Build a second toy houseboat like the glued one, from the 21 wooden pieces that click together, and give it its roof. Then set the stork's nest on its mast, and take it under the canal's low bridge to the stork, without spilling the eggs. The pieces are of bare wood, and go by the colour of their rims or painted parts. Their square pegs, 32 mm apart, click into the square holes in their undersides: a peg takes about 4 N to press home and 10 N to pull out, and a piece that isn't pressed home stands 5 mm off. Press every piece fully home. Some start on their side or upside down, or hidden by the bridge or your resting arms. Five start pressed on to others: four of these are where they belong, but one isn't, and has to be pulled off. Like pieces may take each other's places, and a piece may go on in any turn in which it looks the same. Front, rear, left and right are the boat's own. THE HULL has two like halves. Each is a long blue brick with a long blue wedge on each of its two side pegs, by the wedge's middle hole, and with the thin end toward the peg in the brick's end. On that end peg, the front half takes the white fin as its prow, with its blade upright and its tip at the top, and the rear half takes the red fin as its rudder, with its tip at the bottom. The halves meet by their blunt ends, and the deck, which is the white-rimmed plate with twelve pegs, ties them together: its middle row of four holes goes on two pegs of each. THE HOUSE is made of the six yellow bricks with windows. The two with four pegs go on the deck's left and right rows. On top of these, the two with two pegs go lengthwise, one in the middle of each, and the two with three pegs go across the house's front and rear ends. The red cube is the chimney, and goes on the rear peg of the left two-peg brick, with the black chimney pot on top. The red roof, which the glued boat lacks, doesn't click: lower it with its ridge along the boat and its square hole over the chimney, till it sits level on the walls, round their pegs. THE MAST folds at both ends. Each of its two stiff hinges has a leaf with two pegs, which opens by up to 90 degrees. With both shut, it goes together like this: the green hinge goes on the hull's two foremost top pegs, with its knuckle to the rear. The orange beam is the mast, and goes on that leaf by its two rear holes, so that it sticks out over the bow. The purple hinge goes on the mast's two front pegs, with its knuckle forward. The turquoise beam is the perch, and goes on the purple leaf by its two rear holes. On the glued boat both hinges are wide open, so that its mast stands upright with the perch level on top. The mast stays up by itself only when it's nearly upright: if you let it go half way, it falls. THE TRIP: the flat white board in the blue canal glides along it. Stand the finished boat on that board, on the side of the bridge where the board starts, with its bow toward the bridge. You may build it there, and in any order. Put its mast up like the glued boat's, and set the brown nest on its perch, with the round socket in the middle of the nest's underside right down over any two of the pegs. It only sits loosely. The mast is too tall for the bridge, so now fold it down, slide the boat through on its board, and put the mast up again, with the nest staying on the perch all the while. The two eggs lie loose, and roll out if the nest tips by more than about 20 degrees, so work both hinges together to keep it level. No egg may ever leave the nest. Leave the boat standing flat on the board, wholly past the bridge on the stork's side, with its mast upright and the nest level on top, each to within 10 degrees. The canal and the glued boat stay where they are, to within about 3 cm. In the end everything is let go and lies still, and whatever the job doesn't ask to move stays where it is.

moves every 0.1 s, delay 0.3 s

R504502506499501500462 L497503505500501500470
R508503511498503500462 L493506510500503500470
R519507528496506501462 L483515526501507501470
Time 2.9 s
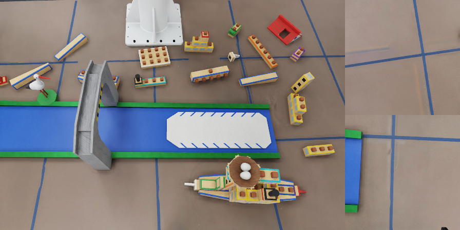C564 R292656338494600503401494488087 L710635350509599494401509508087

R530511542494510502490 L473523539501510501490
R544516559492514503476 L460535559502515501483
R556520572490518503490 L450544575502519502500
R564522576488521503500 L442551587503522502500
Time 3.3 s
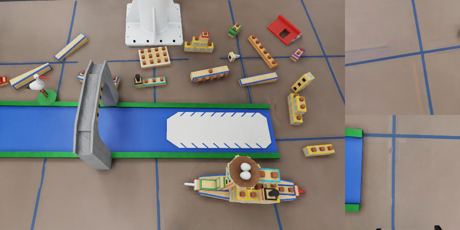C564 R293656341494600502401494490066 L709637353508599494401509510067

R568522576487522503500 L437555595503524502500
R569521569486523503500 L435557600503525502500
R569520563486522503500 L433557602503525502500
R568519555487522503500 L434556601503525502500
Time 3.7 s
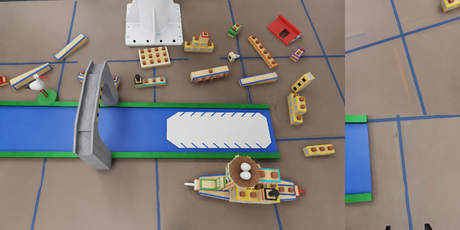C564 R305662357491599496401491505049 L698647369507600495403508524057

R566518549487521502500 L435555600503525503500
R566518544487521502500 L439551594503523503500
R567518541487521502500 L443548589503522503500
R574522539486523503500 L449543580503519503500
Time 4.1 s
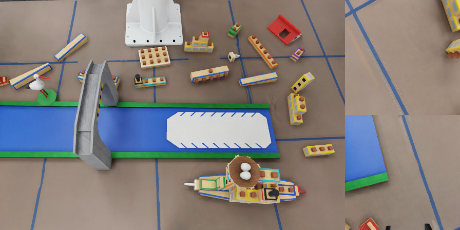C564 R321667373485598487404489524049 L682662393505600497410506544057

R580525538485525503500 L453539572502518502500
R590530532483528504500 L462530558502514502500
R599535526481531504500 L471523545501511502500
R599535516481530504500 L481514529501507502500
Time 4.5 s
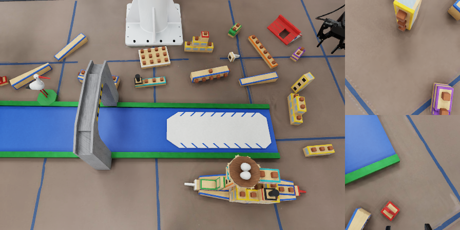C564 R337672383480596480410490542049 L667674414503600499420503560057

R595535508482528504500 L488508518500504501500
R577527502486523503500 L494504509
R560521499489517503500 L497502505
R539514498493511502500 L499501502
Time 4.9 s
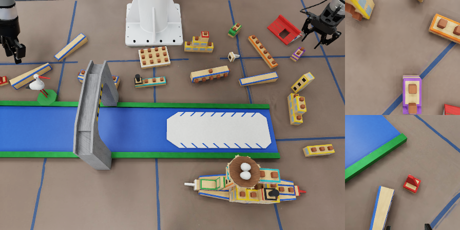C564 R359681389470591472424494564049 L659681425501600500427501568057

R523508498496507501500
R512504499498504501500
R506502499
R503501500
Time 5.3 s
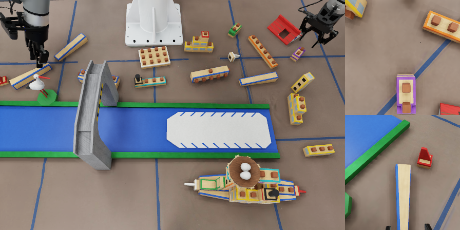C564 R375687390463587469435500576049 L658682427501600500427501569057

hold
hold
hold
hold
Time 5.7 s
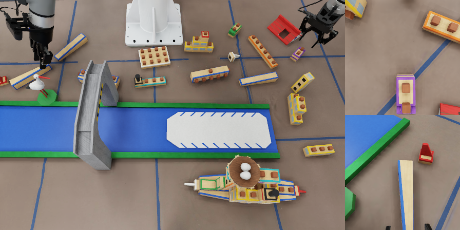C564 R376687390462587469437500577049 L658682427501600500427501569057

hold
R495503497 L497505497
R490505493 L495509494
R480511487 L491521488
R470516481 L487531482
R469522480 L488537484
R470527481 L491540487
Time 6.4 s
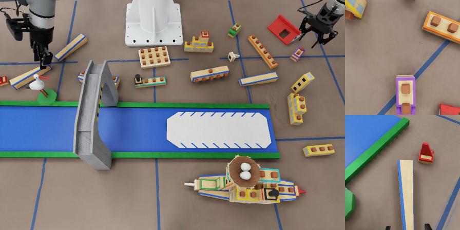C564 R376688389462587469437500578049 L658682427501600500427501569057

R477525485 L494535491
R483522489 L496529495
R489515493 L497520497
R493509495 L498513498
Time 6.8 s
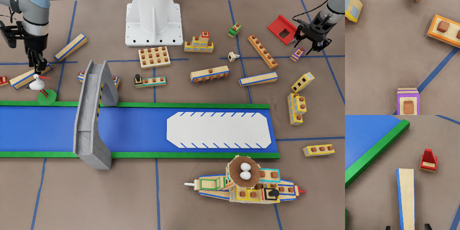C564 R369693385462587469437500578049 L656690423501600500427501569057

R496505497 L499507499
R499502498 L499504499
R500501499 L499502499
L499502499
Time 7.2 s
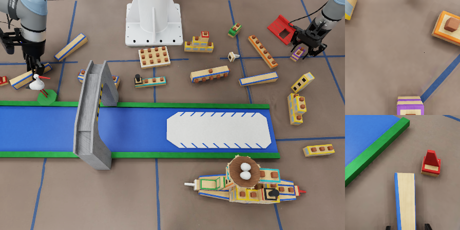C564 R366697383462587469437500578049 L655695422501600500427501569057

hold
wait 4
R500500500499500500460 L500500500501500500460
R499500500499500500460 L500500500501500500460
R499500500499500500460 L500500500501500500460
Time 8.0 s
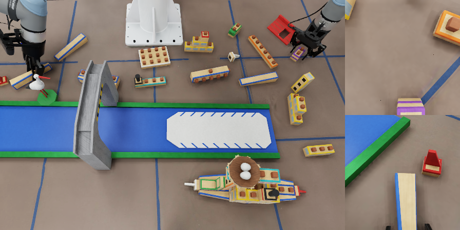C564 R366697382462587469437500578049 L655696422501600500427501569057

hold
R499500501500500500465 L500500500500500500460
R499500501500500500476 L500499500500500500468
R499500501500500500476 L500499500500500500468
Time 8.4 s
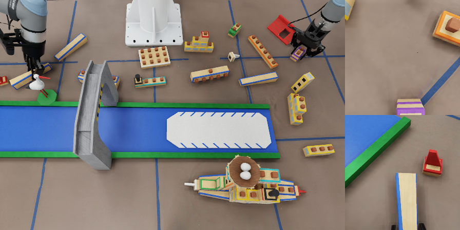C564 R366697382462587468437501578029 L655696422501600500427500569038

R499500501500500500476 L500499500500500500468
L500500500
L500500500
hold
